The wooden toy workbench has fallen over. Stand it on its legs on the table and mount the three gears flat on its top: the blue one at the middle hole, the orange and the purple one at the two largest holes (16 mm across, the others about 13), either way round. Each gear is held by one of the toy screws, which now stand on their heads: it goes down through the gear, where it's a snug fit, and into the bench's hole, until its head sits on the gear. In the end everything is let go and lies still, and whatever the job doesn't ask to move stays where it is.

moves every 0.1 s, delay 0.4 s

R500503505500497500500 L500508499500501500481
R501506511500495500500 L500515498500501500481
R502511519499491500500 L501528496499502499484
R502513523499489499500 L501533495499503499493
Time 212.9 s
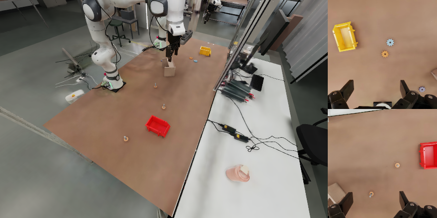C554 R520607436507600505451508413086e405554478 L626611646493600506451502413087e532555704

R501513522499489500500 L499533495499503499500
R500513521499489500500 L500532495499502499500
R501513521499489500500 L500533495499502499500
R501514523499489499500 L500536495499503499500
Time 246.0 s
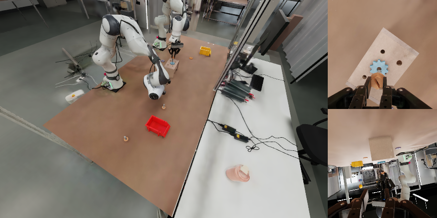C554 R512665469526521594405487529035e433571466 L534670558499600499403499476025e525567673

R500504494494499501500 L500503498
R501504495493499501500 L500503498
R500504495494499501500 L500503498
R500503497496499500500 L500502498
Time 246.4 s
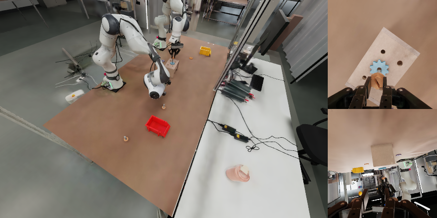C554 R512667466524529593405488529035e432570467 L534671558499600499403499476025e525567673

L500501498
L500501499
hold
hold
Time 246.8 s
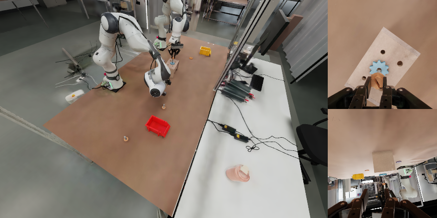C554 R512668464523537590405489528035e431569468 L534672558499600499403499476025e525567672

hold
hold
hold
hold
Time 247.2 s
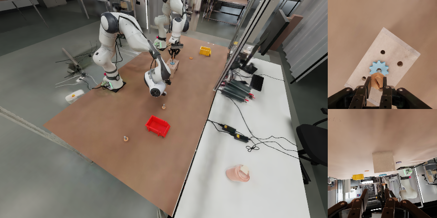C554 R512668464523537590405490528035e431569468 L534672558500600499403500476025e525567672

L501500498501502500490
L502500498502503501490
L502500498
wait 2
L499499501
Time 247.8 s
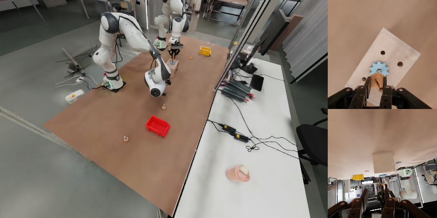C554 R513668464522537590405490528035e431569468 L534672557500600500402500478025e525568672

L499499501
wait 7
L500500501500499500490
L500500501501497500490
hold
hold
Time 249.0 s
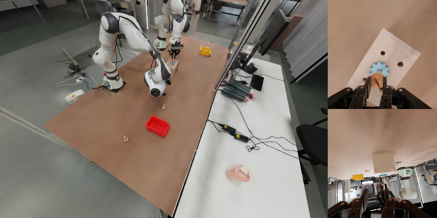C554 R513668464522537590405490528035e431569468 L535672557499600501402499478025e526568671

hold
hold
hold
hold
hold
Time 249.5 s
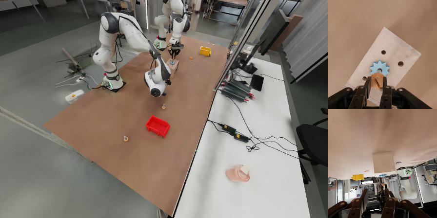C554 R513668464522537590405490528035e431569468 L535672557499600502403499476025e526568671

hold
hold
hold
hold
hold
L500500500499502500490
L500500500499503500490
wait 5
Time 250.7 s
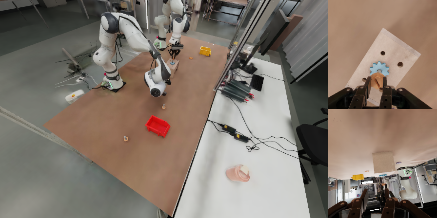C554 R513668464522537590405490528035e431569468 L535672557499600501402499478025e526568671

hold
hold
hold
hold
hold
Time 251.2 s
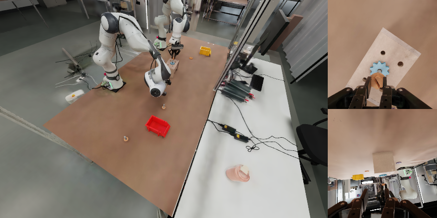C554 R513668464522537590405490528035e431569468 L535672557499600501402499478025e526568671

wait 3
L500501500
hold
L500502499
hold
L500502499
L500503500
L500503500
L500504500
L500504500
L500505500
L500507500
L500508501
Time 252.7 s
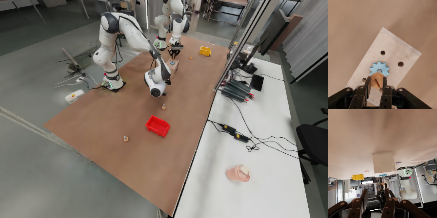C554 R513668464522537590405490528035e431569468 L535673558499600501402499479025e526568671

L500509501
L500510501
L500508501
L500509501
L500509501
L500510501
L500510501
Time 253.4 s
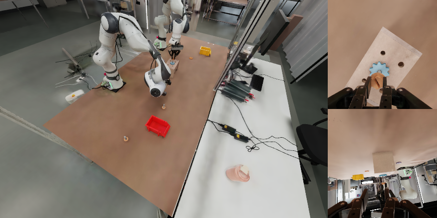C554 R513668464522537590405490528035e431569468 L535674558499600500402499479025e526568671

L500510501
L500511501
L500510501
L500510501
